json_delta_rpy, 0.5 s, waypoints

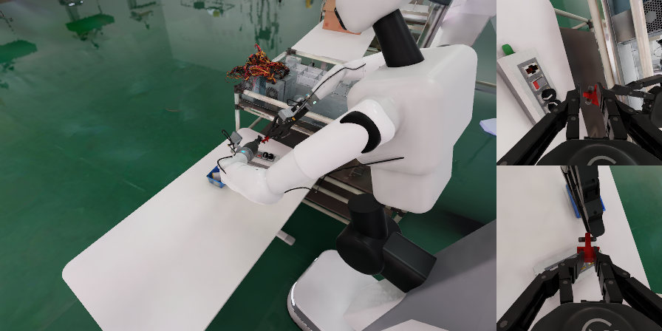R 499 -69 201, 35 64 -69, 93 -11 36, 13. L 518 -20 193, 42 -82 -39, -18 -50 85, 23. Camera -136 689 997, 50 -49 -71, -69 -72 0

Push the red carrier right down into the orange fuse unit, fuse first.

{"right": {"position": {"x": 31.4, "y": 9.0, "z": -28.0}, "rotation": {"roll": -11.2, "pitch": -3.6, "yaw": -2.1}, "grip": 0.00}, "left": {"position": {"x": 10.2, "y": 43.2, "z": 25.5}, "rotation": {"roll": 0.3, "pitch": 0.3, "yaw": 0.6}}}
